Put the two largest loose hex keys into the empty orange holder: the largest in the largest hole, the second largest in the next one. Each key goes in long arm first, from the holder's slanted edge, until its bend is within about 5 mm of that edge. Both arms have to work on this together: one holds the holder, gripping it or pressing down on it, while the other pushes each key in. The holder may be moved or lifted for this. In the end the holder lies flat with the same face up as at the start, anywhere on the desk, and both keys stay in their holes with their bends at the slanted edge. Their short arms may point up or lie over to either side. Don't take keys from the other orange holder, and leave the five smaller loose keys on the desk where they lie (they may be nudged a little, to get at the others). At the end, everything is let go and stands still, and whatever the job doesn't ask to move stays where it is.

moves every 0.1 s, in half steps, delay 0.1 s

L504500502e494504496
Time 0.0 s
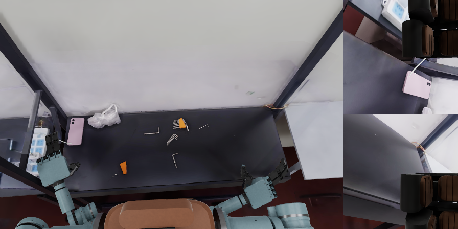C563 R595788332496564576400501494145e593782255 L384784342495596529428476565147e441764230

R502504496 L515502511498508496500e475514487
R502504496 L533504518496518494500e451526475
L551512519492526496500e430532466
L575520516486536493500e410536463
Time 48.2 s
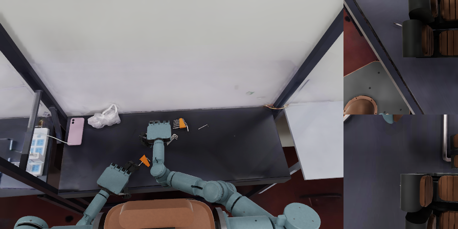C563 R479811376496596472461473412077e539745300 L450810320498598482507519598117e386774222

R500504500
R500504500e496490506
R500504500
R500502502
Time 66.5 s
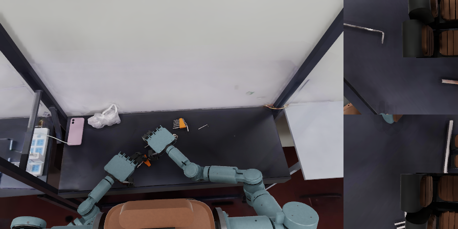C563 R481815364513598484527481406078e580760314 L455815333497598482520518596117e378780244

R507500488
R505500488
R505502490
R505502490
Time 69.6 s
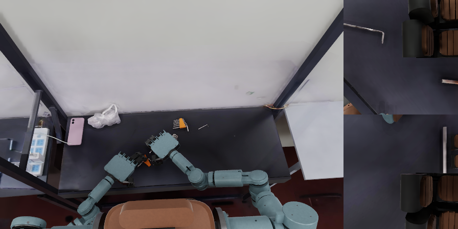C563 R486812358513597482527479406078e586761314 L455815333497598482520518596118e378780244

R513498511494496498500
R510498509
R508498506
R508498506498498500500
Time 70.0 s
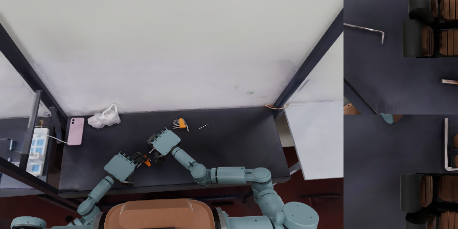C563 R488812359515597479528476407078e588759316 L455815333497598482520518596118e378780244

R510498509
R510498509498498500500
R508498506496498498500
R506498504
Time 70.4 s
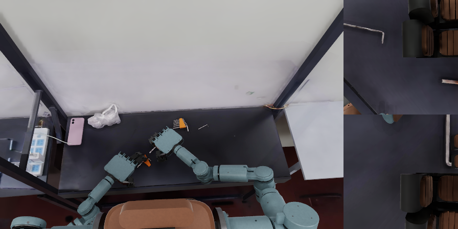C563 R490811361516596477530473408078e590758317 L455815333497598482520518596118e378780244

R506498504
R506500504498498500500
R504500504
R502500502
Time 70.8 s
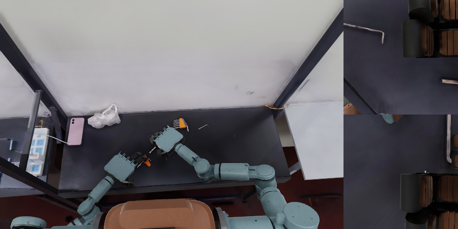C563 R491811361516596476531472409078e591757318 L455815333497598482520518596118e378780244

R500504500
R500504500
R498504500
R500504500
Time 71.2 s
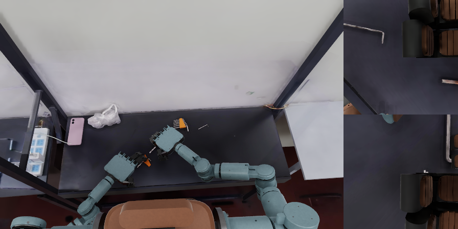C563 R491811362516596477531473409078e591757318 L455815333497598482520518596118e378780244

R500504500
R500504500
R500504500
R500504500
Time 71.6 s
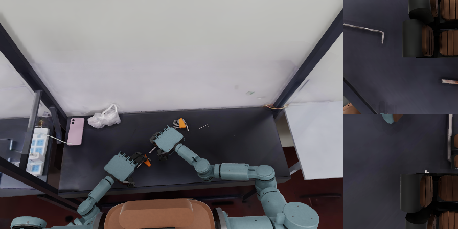C563 R491812361516596477531473409078e591758317 L455815333497598482520518596118e378780244

R500504500
R500506500
R500506500
hold
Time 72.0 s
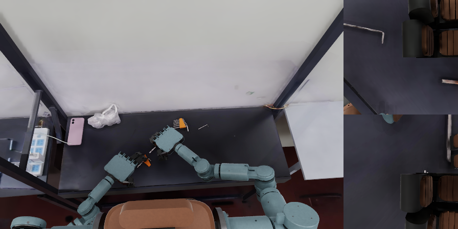C563 R490813362516596477531473409076e591758317 L455815333497598482520518596118e378780244

hold
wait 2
L502500502
L504502504
L504502502
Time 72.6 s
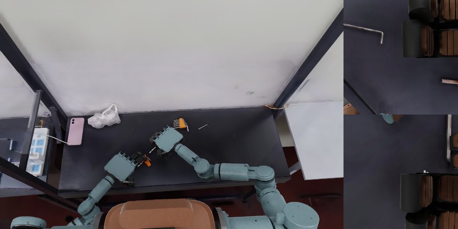C563 R490813362515596477531473409076e591758317 L455815334497598482520518596118e378780245

L502502502
L502502502
L504502502
hold
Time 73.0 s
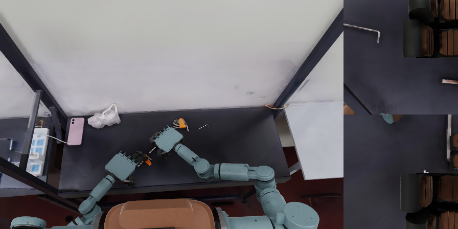C563 R490813362515596477531473409076e591758317 L456815334497598482520518596118e379780245

L502502500
L502502500
L504502502
L504500502
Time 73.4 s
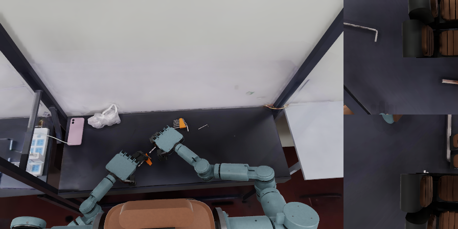C563 R490813362515596477531473409076e591758317 L457815335497598482520518596118e380780246

L504500502
L504502502
L502502502
hold
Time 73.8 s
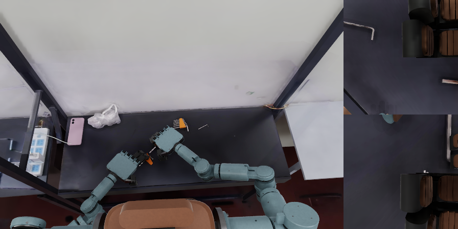C563 R490813362515596477531473409076e591758317 L458815335497598482520518596118e380780247

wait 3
R500500502
R502500502498500502500
R504500502496500504500
R504500502
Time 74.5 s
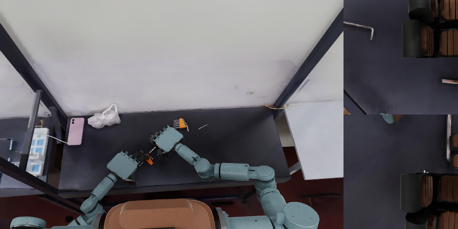C563 R490813362514596476532472409076e591758317 L458815335497598482520518596118e380780247

R504500504
R504500504498500502500
R504500504
R504500504498500502500
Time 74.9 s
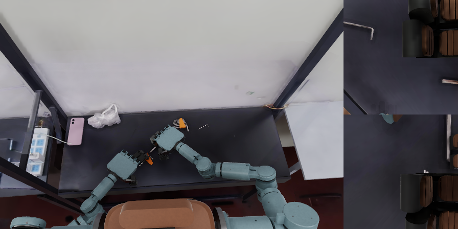C563 R491812362513596474532472410076e592758317 L458815335497598482520518596118e380780247

hold
hold
hold
hold
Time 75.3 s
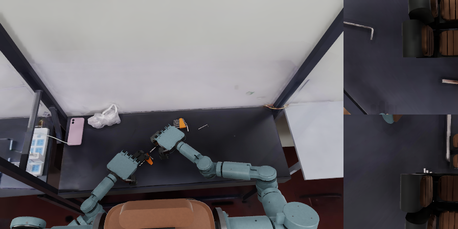C563 R491812363512596474532471410076e592758317 L458815335497598482520518596118e380780247

R502502500502500496500
R500504500504500494500
hold
hold
hold
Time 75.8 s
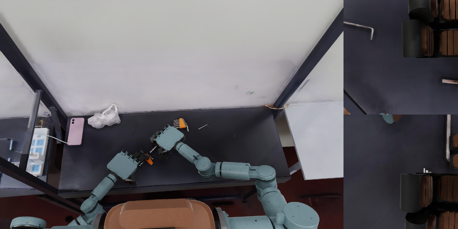C563 R491813363514596475532472409076e592758317 L458815335497598482520518596118e380780247

hold
L502502500
L504502500
L504502502
L504502502
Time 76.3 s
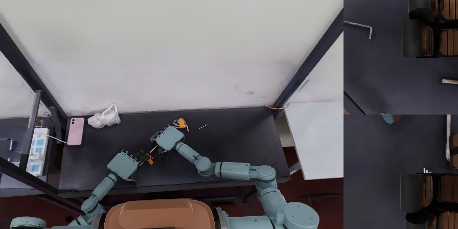C563 R491813363514596475532472409076e592758317 L458815336497598482520518596118e381781247

hold
L502502500
L504500502
L504500502
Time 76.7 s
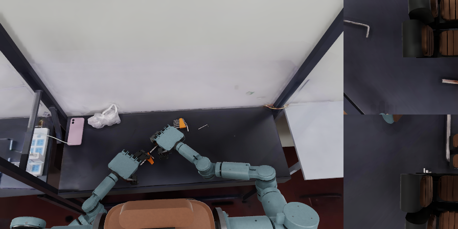C563 R491813363514596475532472409076e592758317 L459815336497598482520518596118e382781248

L504502502
hold
hold
hold
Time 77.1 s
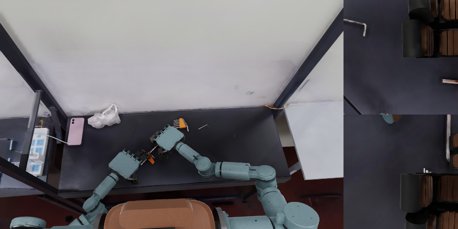C563 R491813363514596475532472409076e592758317 L460815336497598482520518596118e382781248

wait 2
L500502500
L500502502
L500502502
L502502502
L502502502
L502500502
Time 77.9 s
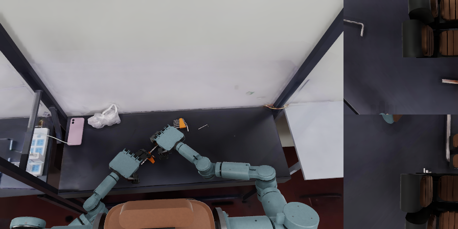C563 R491813363514596475532472409076e592758317 L460815337497598482520518596118e382781249

L502500502
L502502502
hold
hold
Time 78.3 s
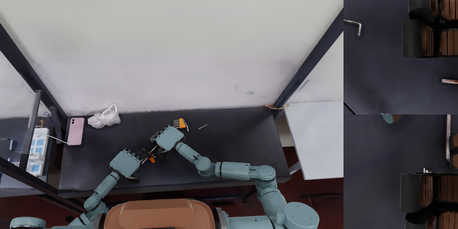C563 R491813363514596475532472409076e592758317 L461815338497598482520518596118e383781250

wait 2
L500502502
L502502504
hold
L502500502
L502502502
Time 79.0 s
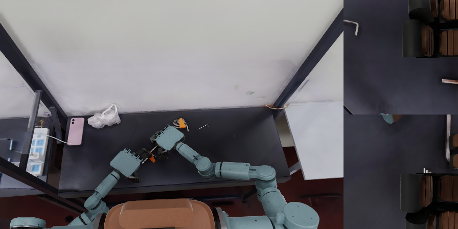C563 R491813363514596475532472409076e592758317 L461815338497598482520518596118e383781250

L502502502
hold
hold
hold
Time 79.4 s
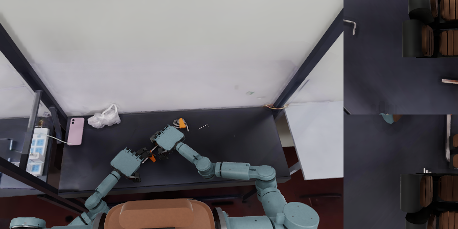C563 R491813363514596475532472409076e592758317 L461815339497598482520518596118e384781251

hold
R496500494
R491500487
R489502485
R489500485
R493490490
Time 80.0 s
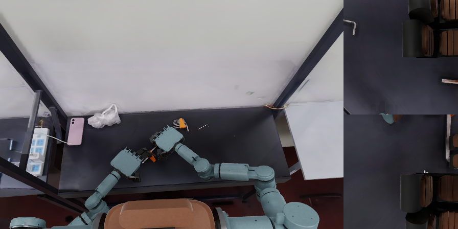C563 R490813362515596476531473409076e591758317 L461815339497598482520518596118e384781251

R496480496
R506488504504502500500
R512498507508502498500
R512500507508500496500
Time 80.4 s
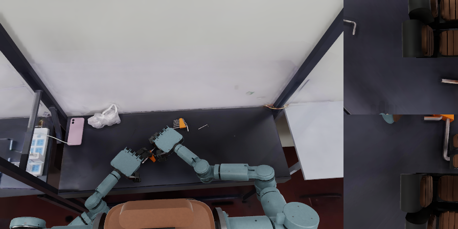C563 R490811361515596477530474408076e591758317 L461815339497598482520518596118e384781251

R510500507504500498500
R512500507504502500500
R510502507506502498500
R508502504
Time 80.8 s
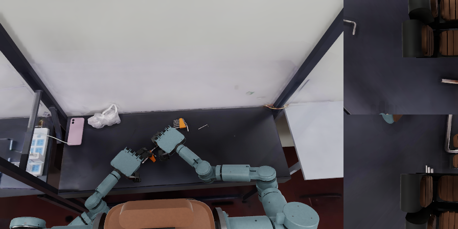C563 R493811362517597481529477407076e592758317 L461815339497598482520518596118e384781251

R506500502502500500500
R506500504504500500500
R508502504
R508502502502502498500
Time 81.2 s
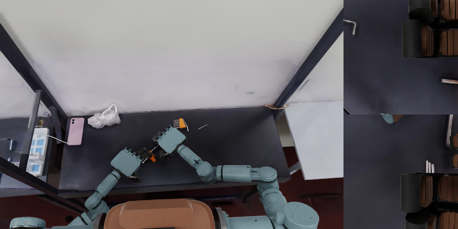C563 R494812363517597484529480407076e593759316 L461815339497598482520518596118e384781251

R506500502
R504500502502500500500
R504500504
R504502502502500498500
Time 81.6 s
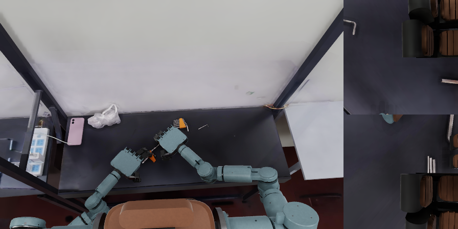C563 R495812364518597485528481406076e594759316 L461815339497598482520518596118e384781251

R504500502
R504498502502500500500
R504500502504502500500
R504500502
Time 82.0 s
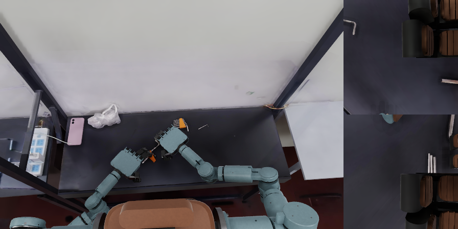C563 R496812364518597487528482406076e595759316 L461815339497598482520518596118e384781251

R504502502
R504502502502500498500
R504500502
R504500502
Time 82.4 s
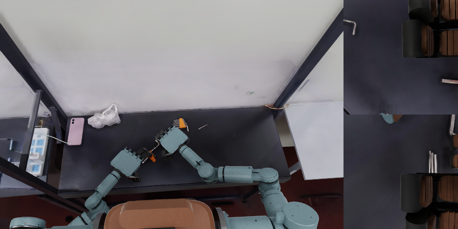C563 R497812365519598488527483405076e595760315 L461815339497598482520518596118e384781251

hold
hold
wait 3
R500508500
R498516500
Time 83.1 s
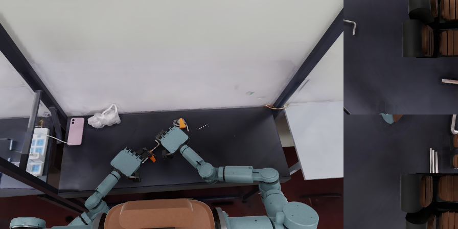C563 R497812365519598489527484405076e595760315 L461815339497598482520518596118e384781251

R498514498
R496510496
R491504489502502500500
R483502483502504500500
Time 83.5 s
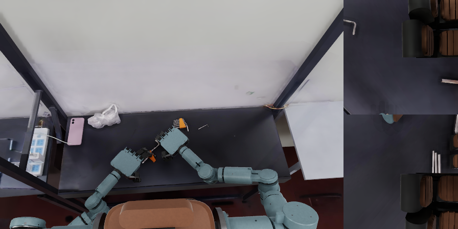C563 R496814364518598489527484405076e594761314 L461815339497598482520518596118e384781251

R481502479500504500500
R487500485
R489498487500502500500
R487500485500504500500
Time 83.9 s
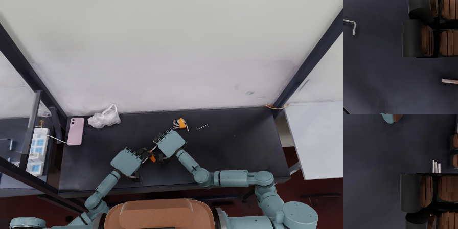C563 R494815362519598490524485404076e591762313 L461815339497598482520518596118e384781251

R485500485
R487500485500502502500
R491500487
R491500489500502500500
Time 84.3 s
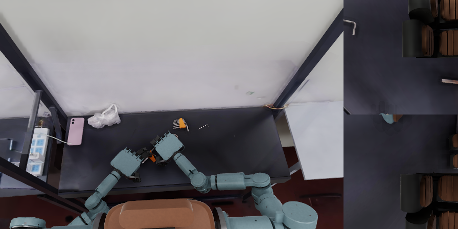C563 R491815358518598489523485404075e588764311 L461815339497598482520518596118e384781251

R490500491
R492500492498502500500
R494500492
R492500492500502500500
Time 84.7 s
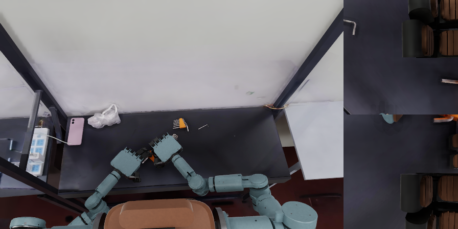C563 R489814356518598488521484404075e586764311 L461815339497598482520518596118e384781251

R492500494
R494500494
R496500496
R494500496500502500500
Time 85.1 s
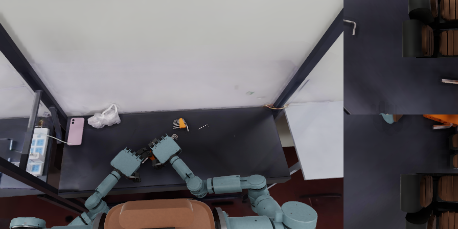C563 R488814355517598488521484403075e584765310 L461815339497598482520518596118e384781251

R494500496
R496500496
R498500496
R498500496
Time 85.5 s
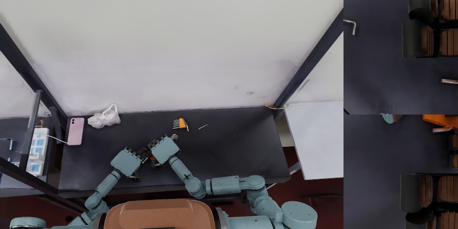C563 R487814354517598488520485403075e583765309 L461815339497598482520518596118e384781251

R496500496
R496500496
R496500496
R496500498
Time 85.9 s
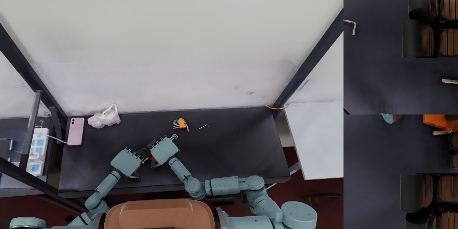C563 R486814353518598488520485403075e582765309 L461815339497598482520518596118e384781251

R496500496
R496500496
R496500496
R498500498
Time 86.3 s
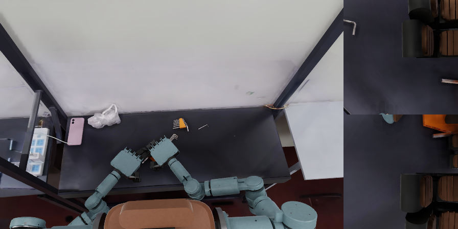C563 R486814353518598488519485403076e582765309 L461815339497598482520518596118e384781251

hold
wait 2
R500488500
R502476502
R502478502
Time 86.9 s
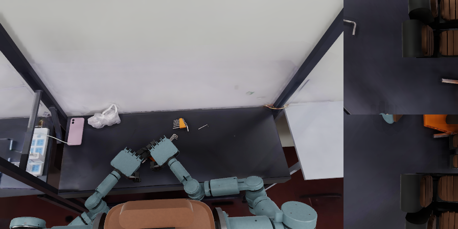C563 R486813352518598488520484403076e582765309 L461815339497598482520518596118e384781251

R506490508
R509498517500498502500
R511500519
R513502519500498500500
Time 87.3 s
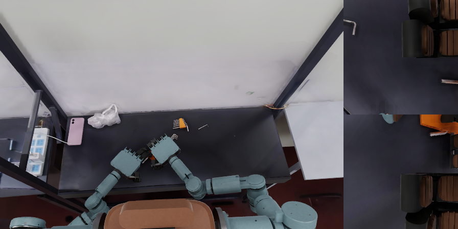C563 R487812354517598487520484403077e584764310 L461815339497598482520518596118e384781251

R509502517
R509500515
R507500510498500500500
R507500510
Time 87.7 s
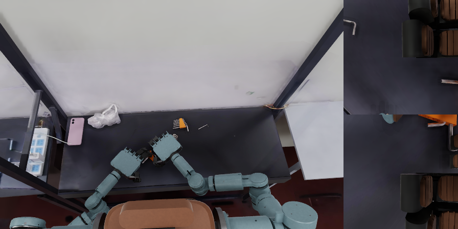C563 R489811356517598487522484404077e586763312 L461815339497598482520518596118e384781251

R505500510500498502500
R505500510
R507500510
R506500508
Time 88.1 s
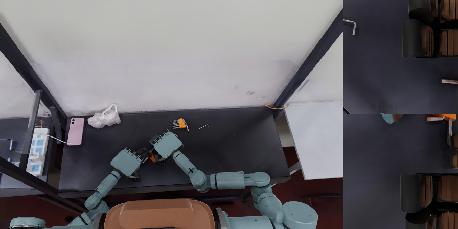C563 R490812359516598486523483404077e588763312 L461815339497598482520518596118e384781251

R506500508
R504500506
R504500506500498500500
R504500506
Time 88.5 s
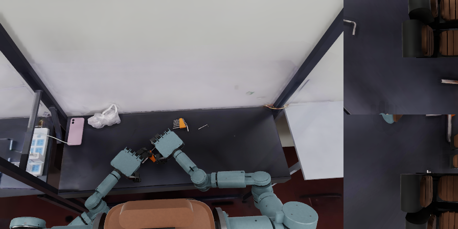C563 R491812360516598486523483404077e588762313 L461815339497598482520518596118e384781251

R504500506
R504500504
R504500504
R504500504
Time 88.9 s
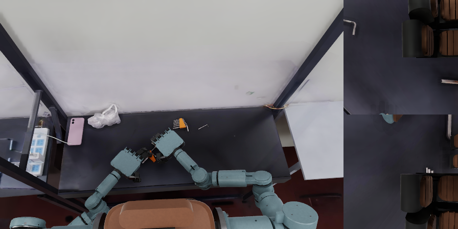C563 R491812361516598486524483404077e589762313 L461815339497598482520518596118e384781251

R504498504
R504500506498498500500
R502500506
R504500506
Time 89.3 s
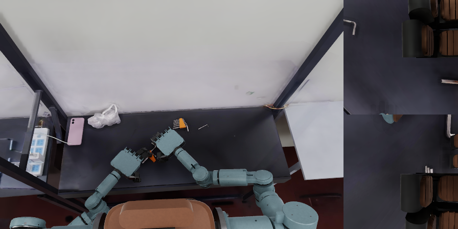C563 R492811362516598486525482405077e590761314 L461815339497598482520518596118e384781251

R504500504
R504500504
hold
hold
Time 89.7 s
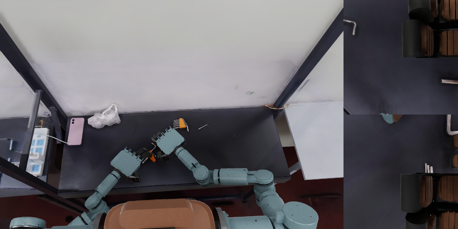C563 R492812362516598486525482405077e590761314 L461815339497598482520518596118e384781251

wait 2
R498508502
R496516506
R496514502
R498510498
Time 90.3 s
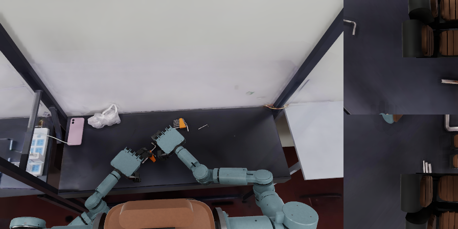C563 R492813364516598486524483405077e590761314 L461815339497598482520518596118e384781251

R494504492
R489500487
R487500487
R489500487
